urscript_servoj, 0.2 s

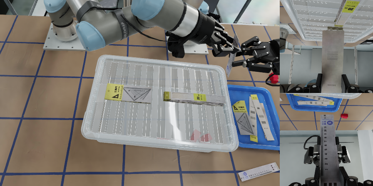R joints 121 -63 75 -149 -40 144, 483 316 445, -1 90 -43, -100 -1 0, 34. L joints -49 -101 -86 -144 44 -22, 481 358 381, 2 -94 -33, 100 2 0, 34. Camera 870 7 830, -49 6 -87, 2 100 6
servoj([2.1204, -1.1058, 1.3101, -2.5936, -0.6919, 2.5093]) # right
rq_move(155) # right
servoj([-0.8535, -1.7588, -1.5072, -2.5188, 0.7637, -0.3824]) # left
rq_move(156) # left

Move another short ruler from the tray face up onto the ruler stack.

rq_move(187) # right
rq_move(179) # left
